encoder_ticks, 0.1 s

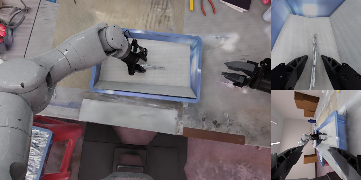R joints -42 -23 2 -59 108 47 69, 404 -289 199, 31 92 -23, -4 -23 -97, 78. L joints 31 -72 5 -49 -32 7 -45, 460 -12 18, -1 -57 -82, -100 1 1, 42. Camera 150 16 850, 23 0 -97, 10 -99 2
1568,1784,2076,1381,3272,2578,2828,78,2398,1233,2108,1493,1683,2126,1537,42

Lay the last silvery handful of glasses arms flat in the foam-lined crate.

1568,1784,2076,1381,3272,2578,2828,79,2407,1264,2097,1458,1659,2130,1566,42
